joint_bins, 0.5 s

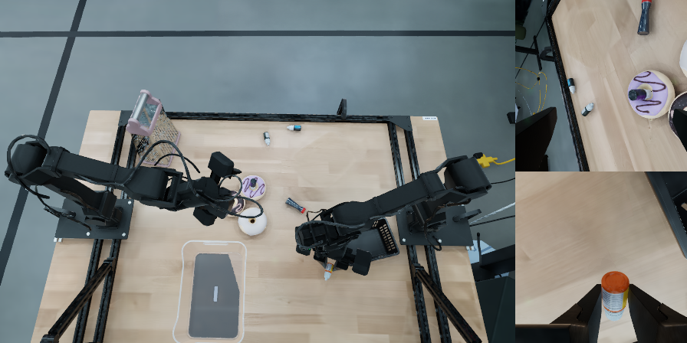R joints 17 99 59 -46 -20 128, -139 -179 57, -36 -3 -93, -35 -92 16, 18. L joints -5 78 55 -24 -30 42, 45 87 189, 43 -64 -64, -61 32 -73, 79. Camera -295 20 1034, 41 0 -91, 1 -100 0

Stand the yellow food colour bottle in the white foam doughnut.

128 128 129 128 130 123 10 128 128 128 128 128 128 255
